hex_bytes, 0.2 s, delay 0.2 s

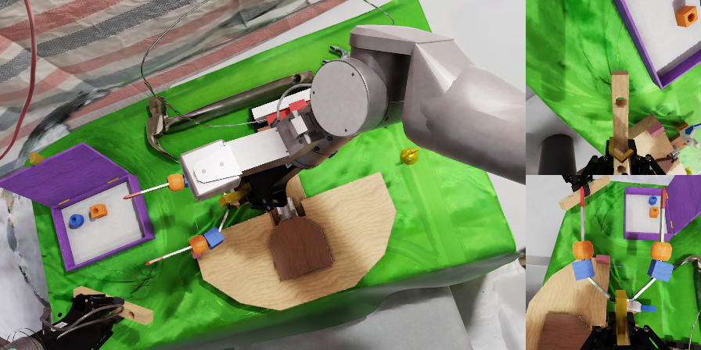R -157 576 66, -63 72 -27, -40 0 92, 11. L -360 604 -100, 22 94 27, 15 -30 94, 16. Camera 713, -22 96 15, 98 22 0

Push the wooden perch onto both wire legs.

800800800800800800FFF7B893876268B6F69CDFFF
